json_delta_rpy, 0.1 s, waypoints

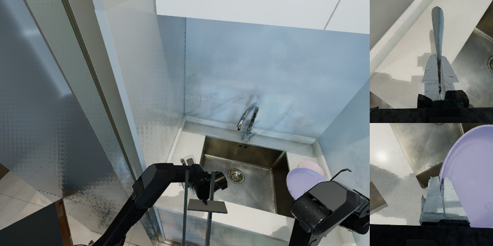R 227 -449 128, 54 20 -82, 74 -57 35, 4. L 337 30 121, 70 30 -64, 41 -91 3, 6. Camera -78 33 884, 70 3 -71, 6 -100 1

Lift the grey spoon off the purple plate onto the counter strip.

{"right": {"position": {"x": -18.7, "y": -17.5, "z": -21.5}, "rotation": {"roll": 0.4, "pitch": 0.8, "yaw": -5.5}, "grip": 0.00}, "left": {"position": {"x": 0.1, "y": 24.3, "z": -21.0}, "rotation": {"roll": 1.9, "pitch": 1.2, "yaw": 3.7}, "grip": 0.00}}
